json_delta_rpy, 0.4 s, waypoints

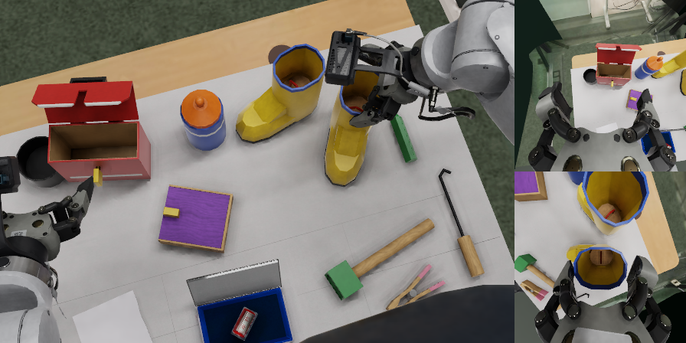R 514 -213 132, 23 46 -86, 89 -45 0, 98. L 461 248 256, 82 -11 -56, -14 -99 0, 121. Camera 193 38 1048, 26 -7 -96, -28 -96 0

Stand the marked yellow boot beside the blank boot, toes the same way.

{"right": {"position": {"x": -9.1, "y": -17.5, "z": 50.5}, "rotation": {"roll": -1.0, "pitch": -3.7, "yaw": 1.9}, "grip": 0.82}}
